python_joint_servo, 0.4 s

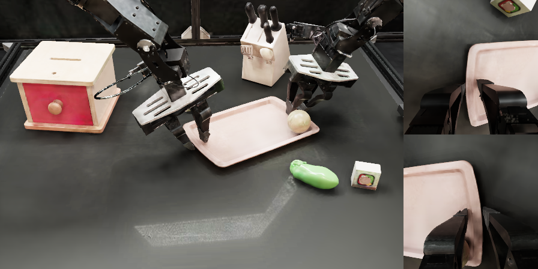R joints -17 -6 59 -19 11 70, 98 -181 14, 17 41 -90, 37 -87 -33, 18. L joints -4 21 18 18 37 -131, 8 10 15, 14 -30 -94, 41 -85 33, 16. Camera -596 29 481, 80 -4 -60, -5 -100 0
right.servo_j([-0.302, -0.098, 1.036, -0.324, 0.187, 1.215])
right.gripper.move(0.018)
left.servo_j([-0.065, 0.366, 0.323, 0.320, 0.638, -2.290])
left.gripper.move(0.016)

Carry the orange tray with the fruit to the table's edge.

right.servo_j([-0.287, -0.239, 0.995, -0.209, 0.353, 1.104])
right.gripper.move(0.000)
left.servo_j([-0.070, 0.290, 0.284, 0.304, 0.744, -2.265])
left.gripper.move(0.000)
